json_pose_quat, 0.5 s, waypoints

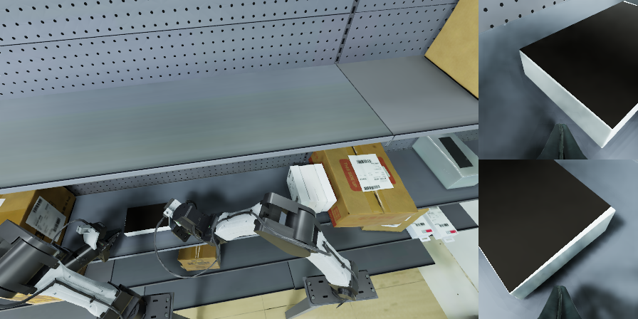R 263 207 31, 47 65 -59, 81 -58 0, 0. L 247 416 24, 75 -53 -39, -58 -81 -1, 0. Camera -96 -7 807, 62 -4 -78, -10 -99 -2
{"right": {"position": [0.263, 0.207, 0.031], "rotation": [0.205, -0.793, -0.409, -0.403], "gripper": 0.000}, "left": {"position": [0.247, 0.416, 0.024], "rotation": [0.165, 0.793, -0.259, 0.526], "gripper": 0.000}}

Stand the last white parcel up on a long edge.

{"right": {"position": [0.263, 0.207, 0.022], "rotation": [0.203, -0.794, -0.410, -0.400]}, "left": {"position": [0.247, 0.409, 0.016], "rotation": [0.172, 0.793, -0.255, 0.525]}}
